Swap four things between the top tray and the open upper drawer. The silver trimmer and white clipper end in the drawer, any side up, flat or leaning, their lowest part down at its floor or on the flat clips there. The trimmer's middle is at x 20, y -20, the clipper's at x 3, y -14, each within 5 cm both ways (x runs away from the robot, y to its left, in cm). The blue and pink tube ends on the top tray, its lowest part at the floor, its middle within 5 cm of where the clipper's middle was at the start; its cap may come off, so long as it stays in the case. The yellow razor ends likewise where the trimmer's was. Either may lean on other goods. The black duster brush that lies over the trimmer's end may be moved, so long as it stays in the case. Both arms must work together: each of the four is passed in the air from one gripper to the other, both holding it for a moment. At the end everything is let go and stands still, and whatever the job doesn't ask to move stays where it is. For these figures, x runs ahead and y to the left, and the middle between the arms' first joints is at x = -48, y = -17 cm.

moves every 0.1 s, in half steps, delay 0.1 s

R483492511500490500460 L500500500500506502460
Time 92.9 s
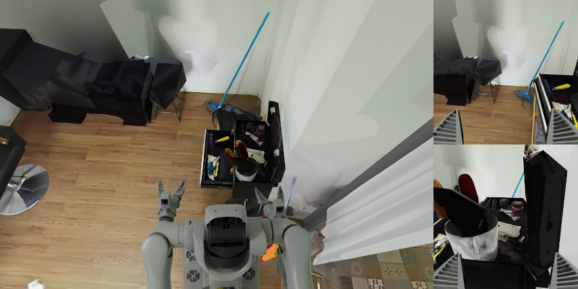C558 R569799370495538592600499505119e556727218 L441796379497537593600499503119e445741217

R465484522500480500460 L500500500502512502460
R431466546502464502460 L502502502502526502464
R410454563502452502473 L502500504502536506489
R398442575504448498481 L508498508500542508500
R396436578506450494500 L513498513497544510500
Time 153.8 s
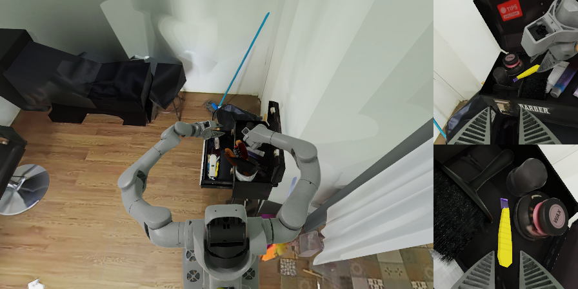C558 R569828461526583549569448551030e598727369 L510791460567561543527533410037e404733354

R498504498
hold
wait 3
R498476500
R498450500
R484404503
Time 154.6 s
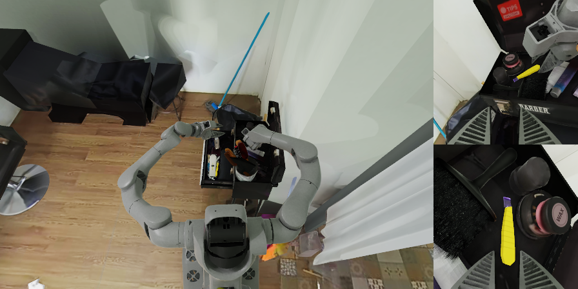C558 R569827460526584548569449552030e598726369 L510791460567561543527533410037e404733354

R470372504
R470386508
R475416509
R486454505e492458506
R494476508e496470504
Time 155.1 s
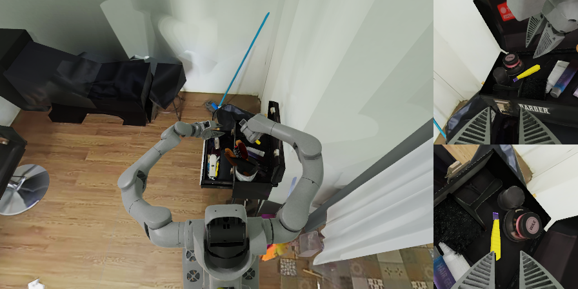C558 R564806459526584548569449551030e597716371 L510791460567561543527533410037e404733354

R494486508
R494492504
R498496502
R498496502
R498496500
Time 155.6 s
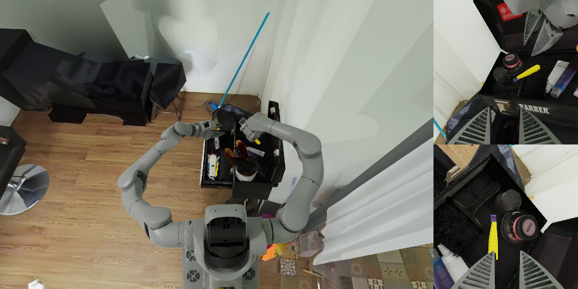C558 R563804460526583548569449551030e596712371 L510791459567561543527533410037e404733354

hold
hold
hold
hold
hold
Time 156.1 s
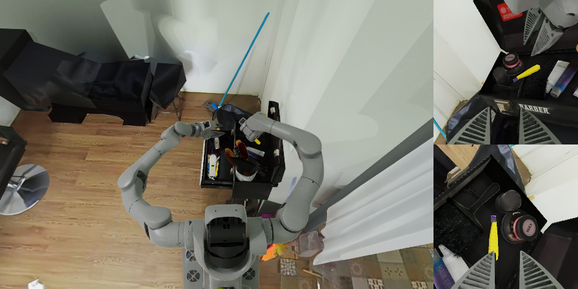C558 R563804460526584548569449551030e596712371 L510791459567561543527533410037e404733354

hold
hold
hold
hold
hold
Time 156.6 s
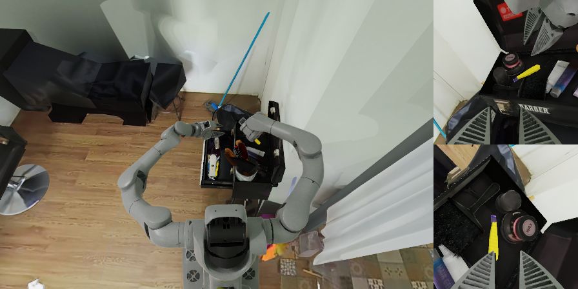C558 R563803460526583548569449551030e596712371 L510791459567561543527533410037e404733354

hold
hold
hold
hold
hold
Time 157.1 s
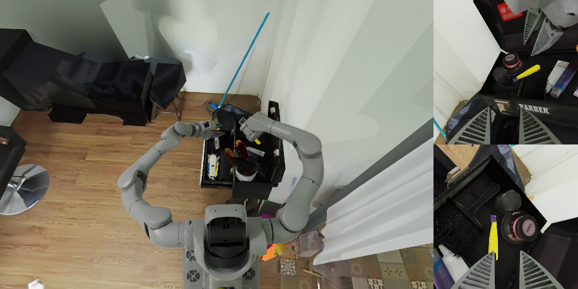C558 R563803460526583548569449551030e596712371 L510791459567561543527533410037e404733354

done
